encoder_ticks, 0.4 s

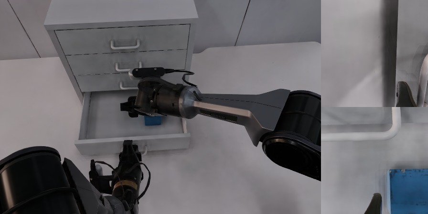R joints 50 126 -95 -36 51 73, 393 10 114, 49 -3 -87, -6 -100 1, 76. L joints -66 119 -31 -61 -56 -86, 274 78 67, 83 -12 -55, 54 -5 84, 34. Camera 4 38 678, 56 -7 -82, -13 -99 0
2617,3479,969,1634,2623,2882,76,1297,3406,1696,1353,1411,1073,34

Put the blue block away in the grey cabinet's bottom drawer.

2621,3271,1164,1640,2645,2870,93,1430,3436,1604,1462,1465,1118,34
